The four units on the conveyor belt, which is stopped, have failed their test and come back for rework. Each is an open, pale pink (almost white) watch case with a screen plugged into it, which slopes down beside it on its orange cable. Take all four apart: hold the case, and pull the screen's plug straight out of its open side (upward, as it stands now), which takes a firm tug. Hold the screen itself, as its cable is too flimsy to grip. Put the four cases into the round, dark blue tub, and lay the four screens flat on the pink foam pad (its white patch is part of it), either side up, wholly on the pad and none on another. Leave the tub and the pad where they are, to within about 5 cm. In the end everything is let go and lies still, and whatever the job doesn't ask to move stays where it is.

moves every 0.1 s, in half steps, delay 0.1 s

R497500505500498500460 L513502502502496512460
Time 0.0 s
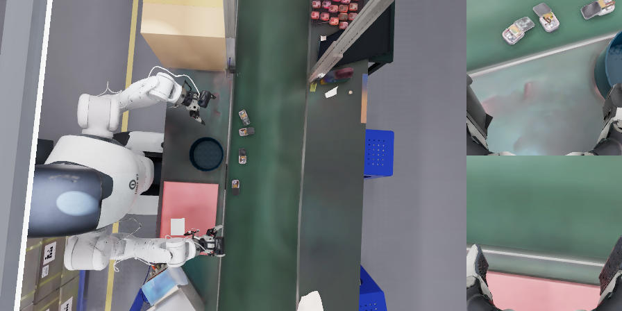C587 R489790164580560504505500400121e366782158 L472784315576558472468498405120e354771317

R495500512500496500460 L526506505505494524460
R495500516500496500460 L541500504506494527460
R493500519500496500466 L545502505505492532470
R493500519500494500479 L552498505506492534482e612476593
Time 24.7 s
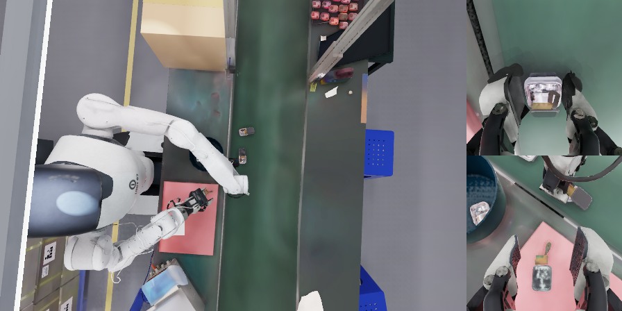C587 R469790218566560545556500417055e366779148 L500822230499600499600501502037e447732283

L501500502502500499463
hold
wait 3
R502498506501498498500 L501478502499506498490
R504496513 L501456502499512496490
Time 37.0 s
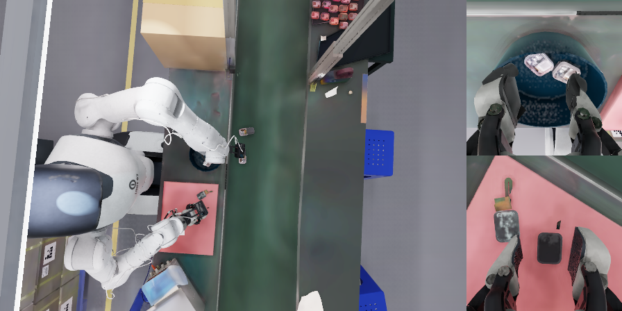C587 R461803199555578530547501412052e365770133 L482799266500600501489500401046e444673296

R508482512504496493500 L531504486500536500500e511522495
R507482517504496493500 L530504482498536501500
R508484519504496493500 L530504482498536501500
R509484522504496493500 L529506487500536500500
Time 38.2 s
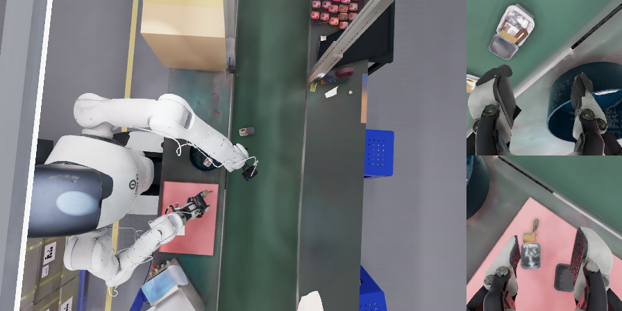C587 R466794211563566541554501416055e368773136 L500803259500600501419500442057e449687288

R508490519503498495500 L526522496500536500500
R508490519503498495500 L525522494499536498500
R508490519505498494500 L524524495500536500500
R507492517 L522524496500534500500e508544500
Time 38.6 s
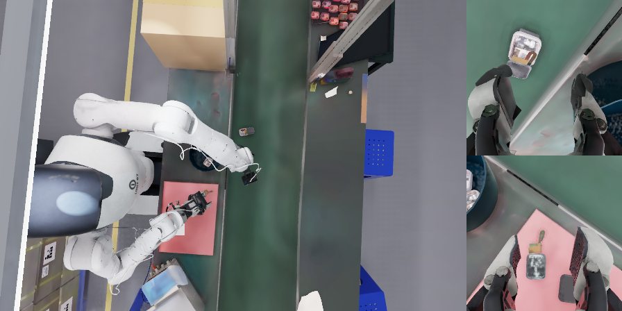C587 R468792215565562543555501416055e370774138 L505807258500600501406500466057e450694286

R505498509 L514516498500520500500e506532505
R504498507501498498500 L510514493499514502500
R504498507 L513512494500518500500
R502500506 L511514495498518501500
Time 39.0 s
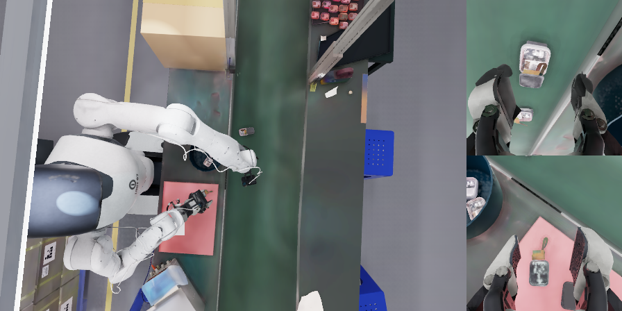C587 R469791217566561544556500417055e370774139 L508810257501600501402501481057e451700285

R502498506 L508512500500516500500
L507508502500508500500
R503500503501500498500 L504506499500508500500
R503500503 L508508500500510500500
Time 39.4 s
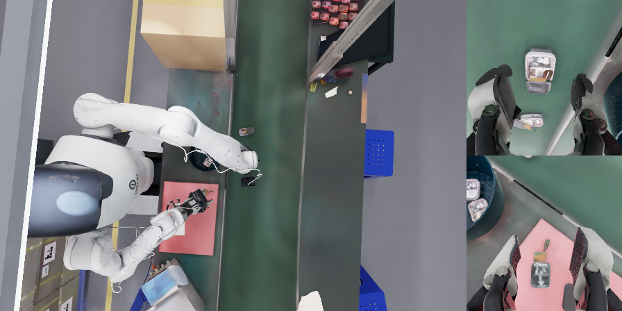C587 R469790217566560545556500417055e371774139 L510812257501600500401501490057e451703284

R499502504 L508510498501512502500e502524506
R500500506502498499500 L506510500500512500500
R501500504 L503506495
hold
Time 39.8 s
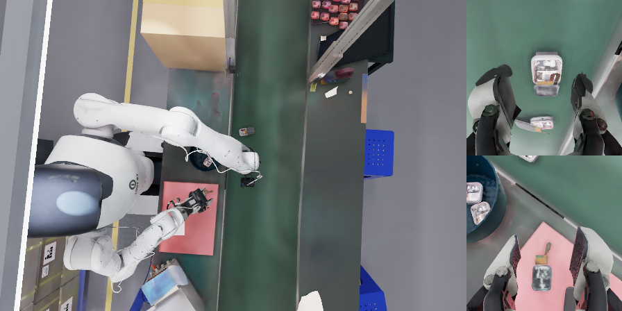C587 R469789219566559546557500418055e371775139 L511813257501600501400501497057e452706285

hold
hold
hold
hold
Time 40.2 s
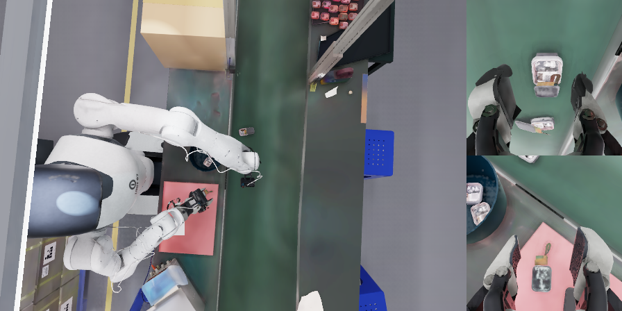C587 R469790218566559546557500418055e371775139 L511813257501600500400501497057e452707285

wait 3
L496514501
L494526500
L493530498
L498520499
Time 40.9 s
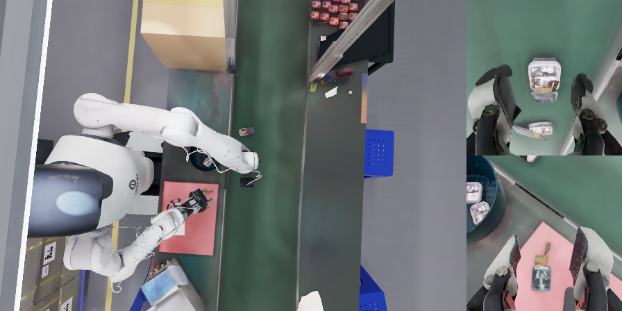C587 R469790218566559546557501418055e370775139 L510817257500600500400500497057e452708284

L500516500
L502514499
L500514500
L500512500
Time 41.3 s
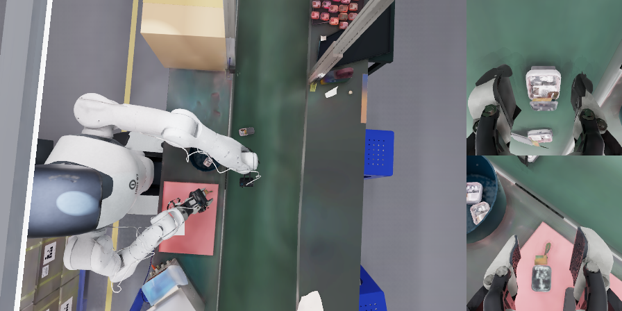C587 R469790218566559546557501418055e370775139 L510820257501600500400501497057e451711284

L500512500
L500514500e500518506
L498512501e500518506
L497506497498500501460
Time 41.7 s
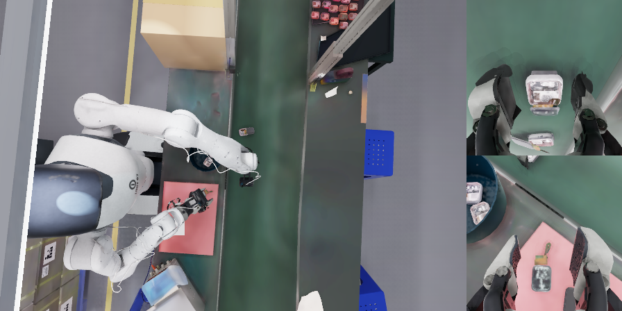C587 R469790218566559546557501418055e370775139 L510822257501600501400501498057e451714284

L501500498500500500460
L499500498500500500460
L500502500500500500463
L499502498500500500463
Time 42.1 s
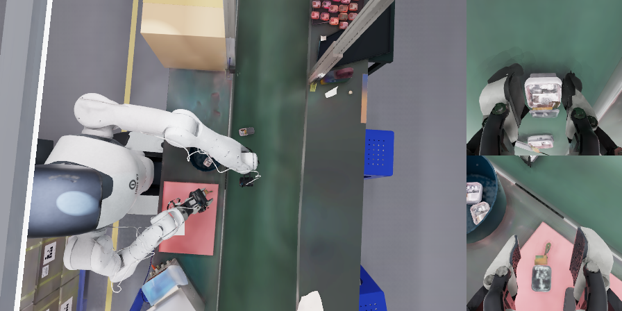C587 R469790218566559546557501418055e371775140 L510822257501600501400501498037e451714285

L499502498500500500463
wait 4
R501500504 L498482501500494500490
R502498506 L498462501500486500490
R502496508 L504452501500476500490
R504496507499500498500 L506456500500466500490
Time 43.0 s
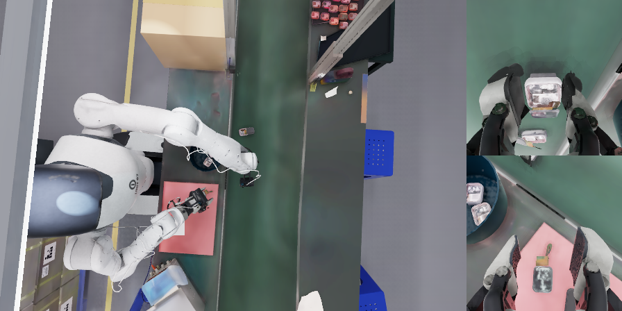C587 R469790219566559546557501418055e371775140 L510817257500600501401500487037e452710286

R503498510501498498500 L504464501500464500490
R503498511 L504464501499464498490
R503496511 L504462501499464498490e502478527
R503494511501498498500 L502462501500466500490e502482527
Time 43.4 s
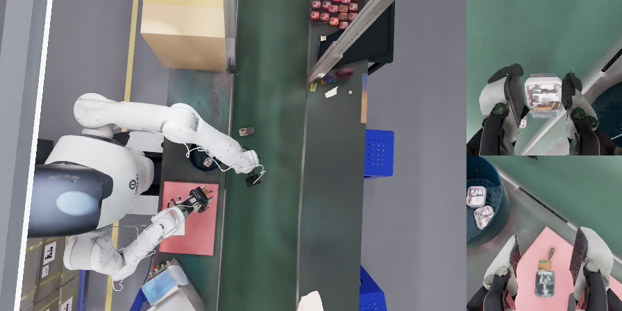C587 R470789221566558547557501418055e372776141 L510811257500600502408501460037e452705289

R505496511 L501464498498464501490
R503498511 L501462498500464500490
R504496513501498498500 L499464498499464498490
R504496513 L499468496499464498490
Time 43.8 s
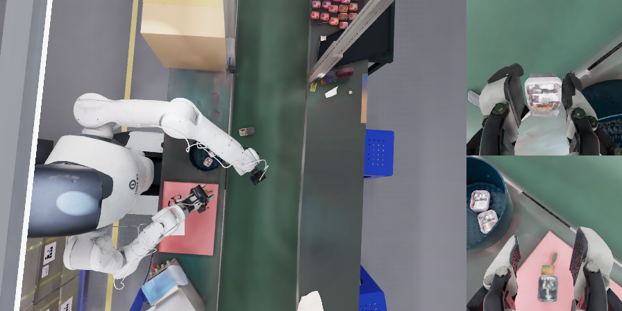C587 R471789224567556549558501419055e373776143 L509805256500600501423501436037e452702292

R504496513501498498500 L493474498500466500490
R504494513 L493478496500466500490
R504494513501498496500 L491482497500464500490
R505494515 L490484495500464500490e500494521
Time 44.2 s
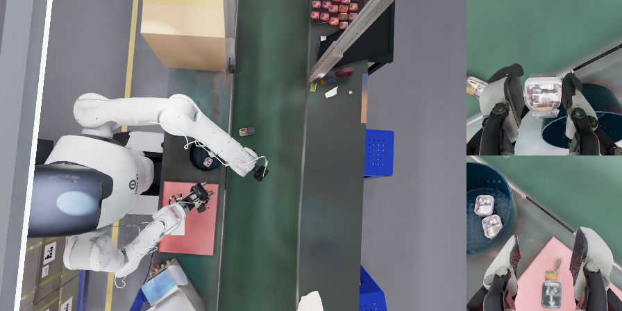C587 R471788226567555550559501419055e374777144 L507801256500600501443501418037e452698294

R505496515501498498500 L489486493500466500490e501498523
R507494515 L484490488496464501490
R507496515501498498500 L480492489498464501490
R505496515501496498500 L483490493500466500490
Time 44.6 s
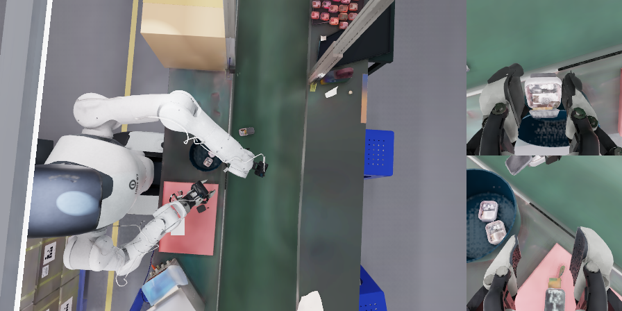C587 R472787229567553551560501420055e375778146 L504800255499600501468501405037e452698298

R504496513501496498500 L486490490499466498490
R507496515 L487490491499464498490
R506498513501498498500 L485490492498464501490
R508498512503498497500 L485488492498464501490
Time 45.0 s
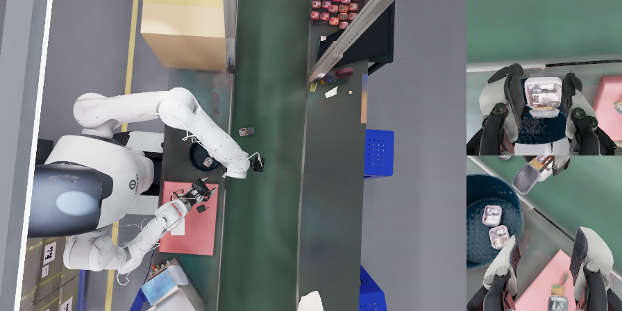C587 R473787232567552553562501421055e376778147 L501799253499600501494501400037e452697300

R507500510 L485490492500466500490
R505502511 L482492489500466500490
R507502508 L482494489498464501490
R507500508 L483494491498464501490
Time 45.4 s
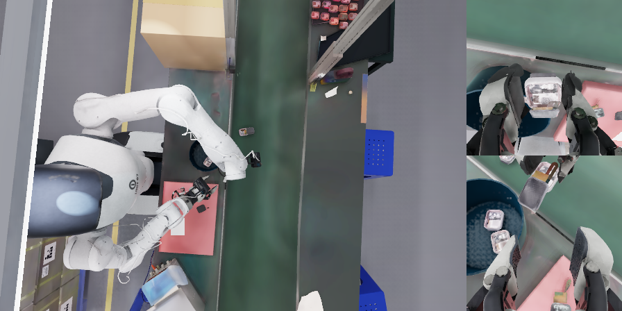C587 R475787234567551554562501422055e377779148 L498797251500600501522501402037e452697303

R507500508 L483494491498466501490
R506502506 L482492489498466501490
R507504504 L489488499503466497490
R508502506 L490490501503466497490
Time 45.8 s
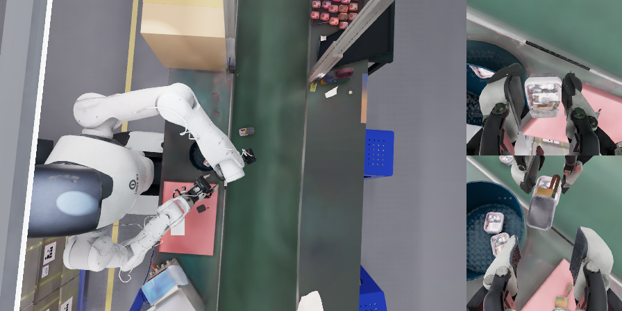C587 R476788235567551554562501422055e378779150 L493796248498600499548500412037e451694302

R506500506 L492492500503472497490
R506500505 L491492498501476498490e492470481
R514508512 L498494499500488500490e492468475
R522514518 L506494506
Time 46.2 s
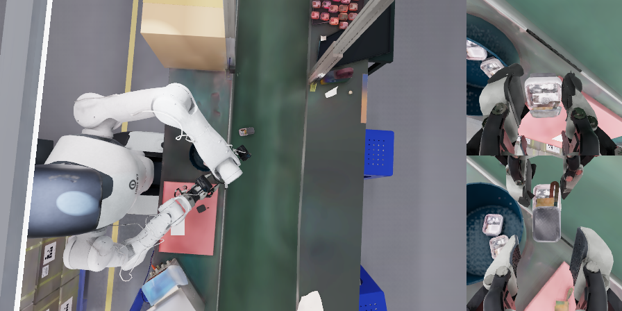C587 R478789237567551554562501422055e380780151 L491796248498600500562501421037e450689299

R517510514 L507496504
R516508510 L506496500
R516510512 L506496500e491472469
R514510512 L506496500e488466462
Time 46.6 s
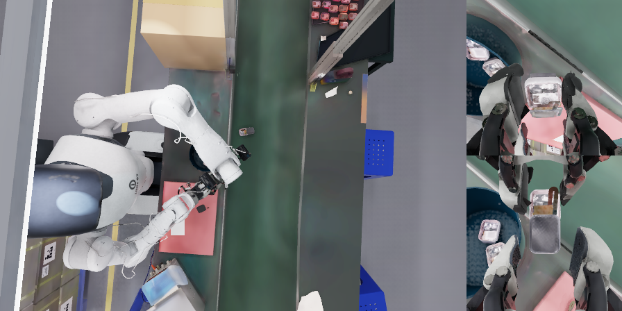C587 R481792239567551554562501422055e382780154 L491796247497600499562501422037e450687297

R512506511 L509494508
R509504508
R509504508 Le490478467
R509504508 Le488474460
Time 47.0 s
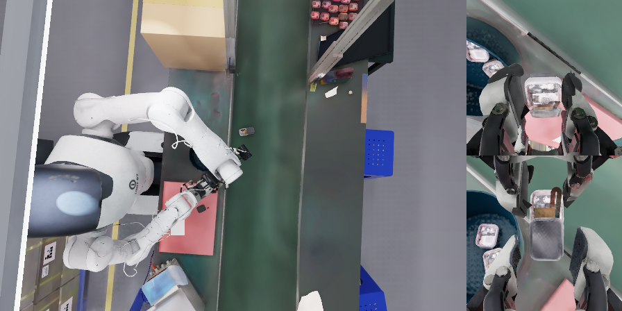C587 R483793241567551554562501422055e384781155 L491796248498600499562500422037e448684294

R511502507 L506496506
R510502505
R506502505
Le489484470
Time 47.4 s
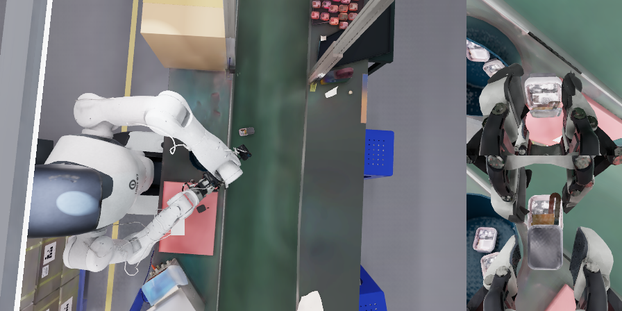C587 R484794242567551554562501422055e385781156 L492795248499600500562501421037e447682290

Le490486474
L503498503
hold
hold
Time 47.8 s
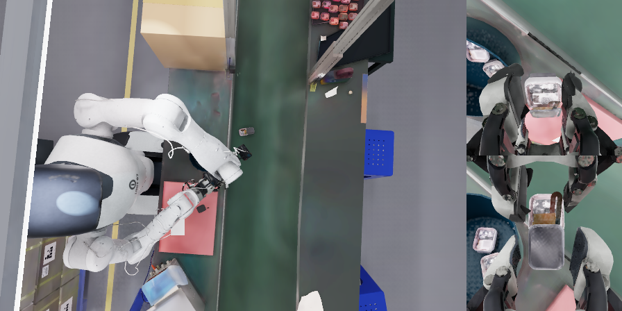C587 R484794242567551554562501422055e385781157 L492795249499600500562501421037e447680288

hold
hold
hold
hold
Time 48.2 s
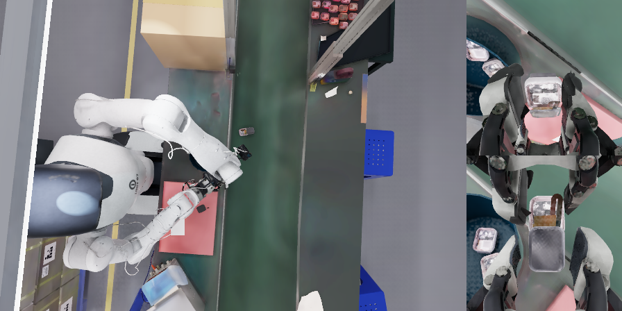C587 R484794242567551554562501422055e385781157 L492795248499600500562501421037e446680287

hold
hold
R500500500500500500460
R500500500500500500460
R500500500500500500460
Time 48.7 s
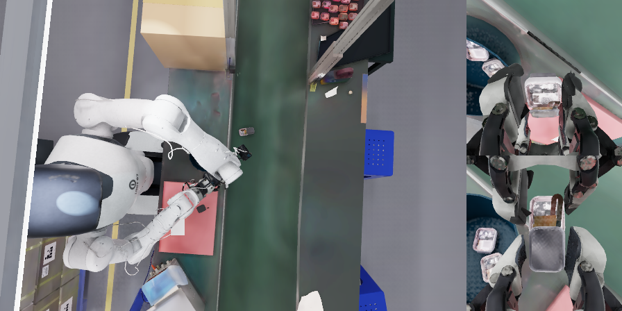C587 R484794242567551554562501422036e385781157 L492795248499600500562501421037e446680287

R500500500500500500464
R500500500500500500464
R500500500500500500464
R501492502
R503486503
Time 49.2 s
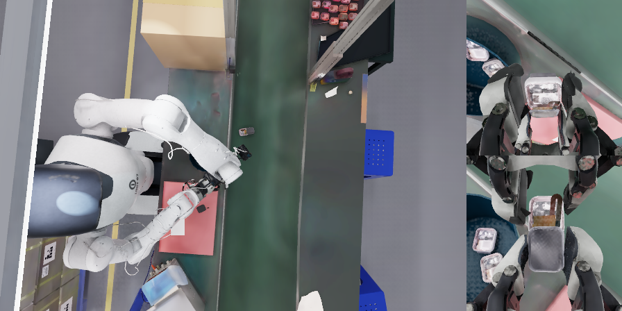C587 R485794242567551554562501422036e386781157 L492795248499600500562501421037e446680287

R503480503
R503476503
R503474503
R502476501
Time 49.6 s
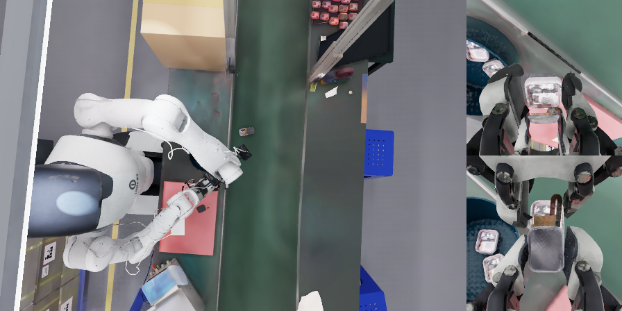C587 R485790242567551554562501422036e387781157 L492795248499600500562501421037e446680287

R502482501
R501494498
hold
hold
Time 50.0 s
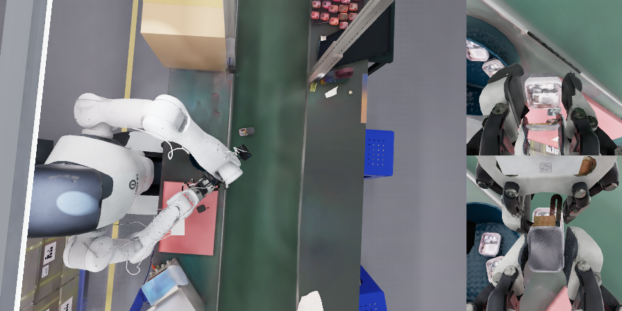C587 R485789242567550554562501422036e386781156 L492795248499600500562501421037e446680287

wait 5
R478496484 L508500506
R459492467 L517500514
R452498458497504503490 L504502526499510498490
R456504457494506508490 L486506536501522498490e490478503
R462510449495506510490 L472506538502530501490e489472503
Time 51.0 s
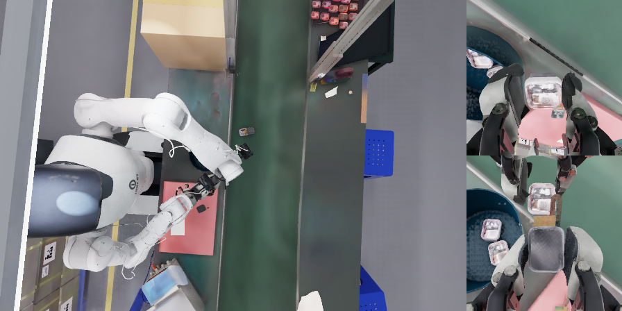C587 R477788235567553551560501420036e380780151 L491796252499600499555500416037e446679289

R471514438495508510490 L473504542502532499490
R479514450494508508490 L480502529500520500490
R481514451494506508490 L475502528501520502490
R480518441495506510490 L471502530500528500490
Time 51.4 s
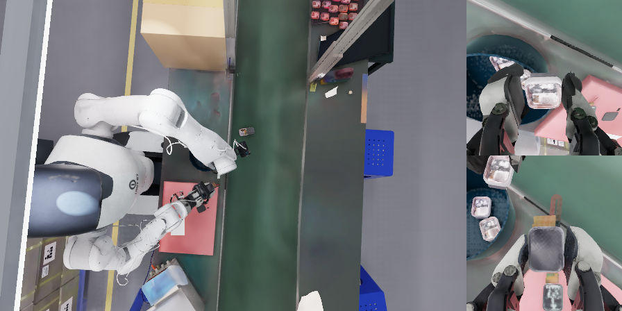C587 R472790224566559546556502417036e375777145 L486797258499600500536500407037e445675291

R486518448496508507490 L475502527500522500490
R484518446494508508490 L473500523500522500490
R479520439495508510490 L468500526502528499490
R484516448494506508490 L472500523502522499490
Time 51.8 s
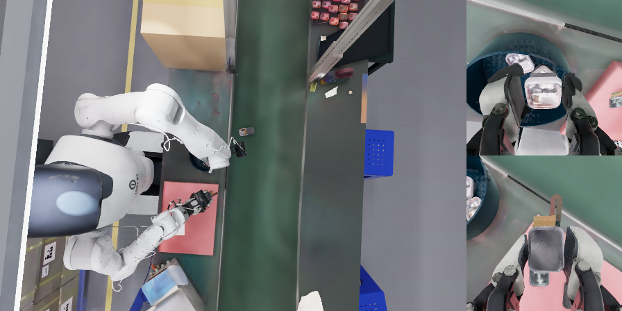C587 R468793212564565540551503414036e370774139 L480798263500600500517500401037e443672293

R482516447495506510490 L471500521500522500490e493488519
R479518437495508510490 L465500523500528500490e492486523
R486516446494506508490e470484484 L469498516500522500490
R484518448494506508490e473486485 L469498514500522500490
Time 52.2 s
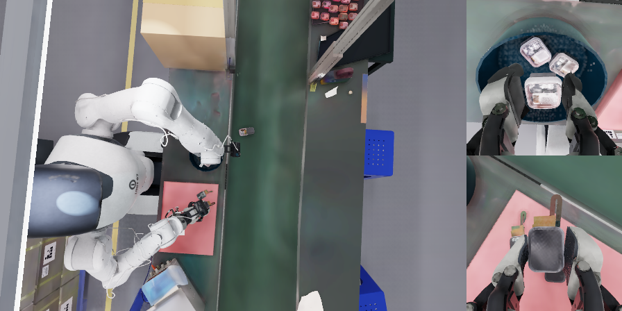C587 R465797201562571535547502412036e364770133 L473798266499600501499500400037e441669296

R480518441495508510490 L463498517500528500490
R482518449496508507490 L468498518500522500490
R484520446494508508490 L474502516500522500490
R479524439493508511490 L472506517500528500490
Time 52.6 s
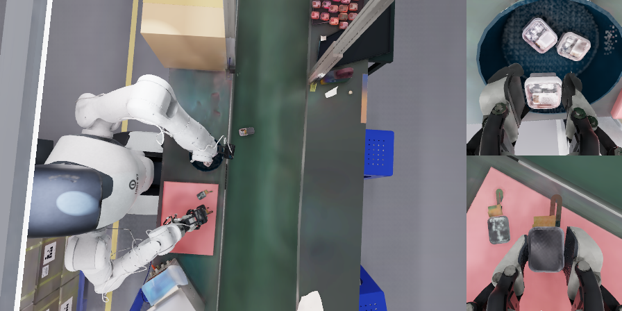C587 R462800191559575530542503409036e360767130 L467799269500600500480500402037e440667297

R484520448495506510490 L475506514502522499490
R487530464495508510490 L481530512502512499490
R491540469493508511490 L486548510500506500490e524536509
R489540476495508512490 L481552512501504502490e527542513
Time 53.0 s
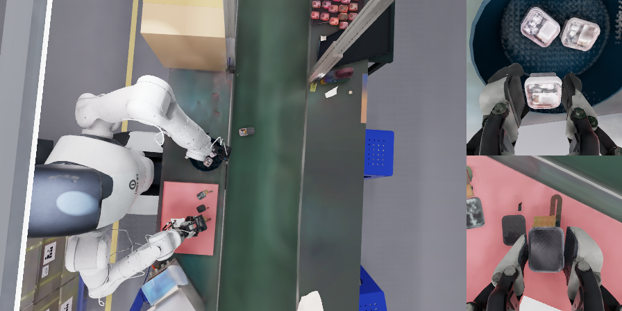C587 R459805182555580523537502407036e357764128 L463804271500600501469501405037e441668296

R493530483496506507490 L489536505
R496524493497504505490 L497528503
R498522499497504505490 L503526503
R499518498 L501524504
